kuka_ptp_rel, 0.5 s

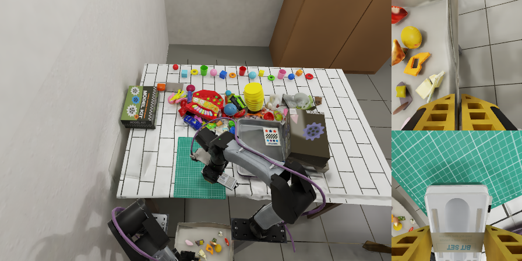R joints 43 87 63 -63 -1 -19, 188 -46 97, 2 5 -100, 88 -47 0, 46. L joints -136 105 25 6 -30 -36, -123 -1 -70, 17 -52 -83, -97 4 -22, 2. Camera -177 14 946, 55 2 -83, 6 -100 1

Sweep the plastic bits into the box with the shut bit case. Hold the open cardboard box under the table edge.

R: PTP_REL {A1 -15.11, A2 2.84, A3 2.63, A4 0.42, A5 0.03, A6 3.97}
R: GRIP(0.0)
L: PTP_REL {A1 -7.11, A2 5.47, A3 16.58, A4 -15.01, A5 -1.10, A6 -7.54}
L: GRIP(1.2)
